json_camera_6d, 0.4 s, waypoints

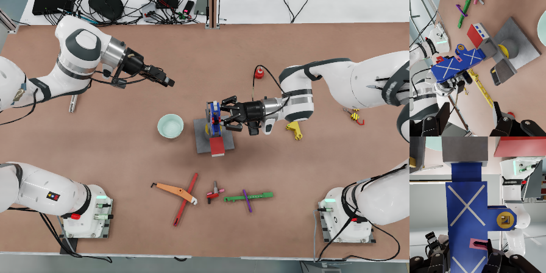R 36 -75 899, -99 12 -3, 12 92 -37, 47. L -126 -187 864, 79 37 48, -45 -18 88, 62. Camera 1060, -3 -38 -93
{"right": {"position": [0.036, -0.075, 0.899], "rotation": [0.014, 0.376, 0.927, 0.123, 0.919, -0.375], "gripper": 0.047}, "left": {"position": [-0.126, -0.187, 0.864], "rotation": [-0.415, 0.909, -0.024, -0.445, -0.181, 0.877], "gripper": 0.062}}

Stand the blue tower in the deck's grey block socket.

{"right": {"position": [0.036, -0.076, 0.898], "rotation": [0.023, 0.364, 0.931, 0.133, 0.922, -0.363], "gripper": 0.007}, "left": {"position": [-0.127, -0.188, 0.865], "rotation": [-0.415, 0.910, -0.025, -0.443, -0.178, 0.879], "gripper": 0.062}}
